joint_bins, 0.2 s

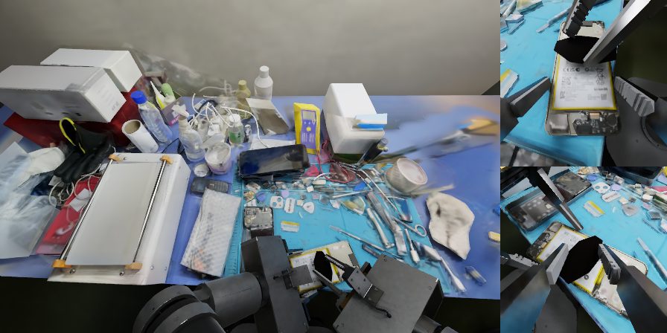R joints 144 -89 -29 59 1 -24 -92, 446 -46 39, 50 48 -72, 69 -72 0, 35. L joints -118 -111 147 -29 -53 26 53, 438 -9 15, 18 -67 -72, -97 -26 0, 74. Camera 434 93 466, 50 4 -86, 3 -100 -3

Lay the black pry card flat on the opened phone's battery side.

126 127 130 124 128 130 126 105 128 128 128 128 128 128 128 207
